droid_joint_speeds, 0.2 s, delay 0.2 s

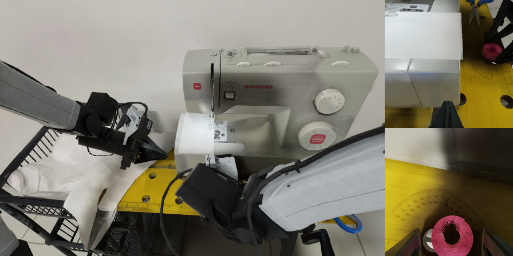R joints 66 102 45 -6 33 46, 227 -23 20, 65 13 -75, 21 -98 2, 53. L joints -7 106 49 -12 64 66, 309 122 69, 6 -91 -41, -100 -7 1, 0. Camera -63 -16 498, 74 11 -67, 10 -99 -6

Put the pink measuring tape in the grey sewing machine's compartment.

[-0.01, -0.02, -0.01, 0.01, -0.04, -0.02, 0.51, 0.00, 0.00, 0.00, 0.00, 0.00, 0.00, 1.00]
